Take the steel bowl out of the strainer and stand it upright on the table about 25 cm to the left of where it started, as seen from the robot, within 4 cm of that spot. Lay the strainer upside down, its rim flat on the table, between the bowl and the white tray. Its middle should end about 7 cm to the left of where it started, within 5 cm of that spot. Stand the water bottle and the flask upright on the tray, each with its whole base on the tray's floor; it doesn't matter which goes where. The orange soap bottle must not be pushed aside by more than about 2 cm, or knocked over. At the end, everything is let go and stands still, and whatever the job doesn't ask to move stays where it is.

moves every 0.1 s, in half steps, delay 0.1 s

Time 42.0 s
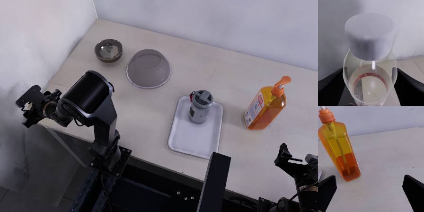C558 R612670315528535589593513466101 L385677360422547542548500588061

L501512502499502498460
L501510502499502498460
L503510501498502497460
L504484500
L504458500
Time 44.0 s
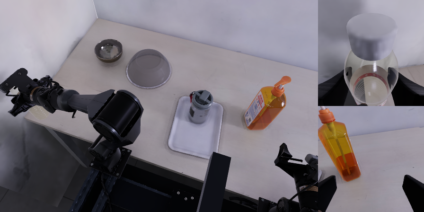C558 R612670315528535589593513466101 L385657360423549541547501588055

hold
hold
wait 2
L531506512500510500490
L560508525500520500490
L603516538499534498490
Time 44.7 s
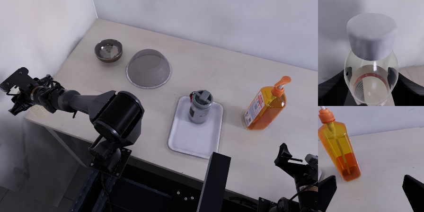C558 R612670315528535589593513466101 L387656361423547544550501587055

L630524545498544497490
L650534542497552495490
L657542538494558494490
L661542530494564494490
L664542527494568494490
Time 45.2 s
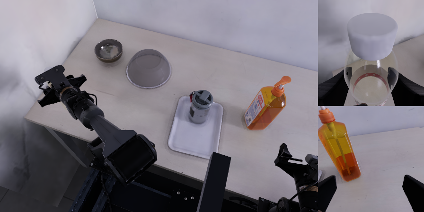C558 R612670315528535589593513466101 L414658371442545568576502564055

L661538519495572496490
L660536513495574496490
L656534506493574497490
L653530498493576497490
L651528490493576497490
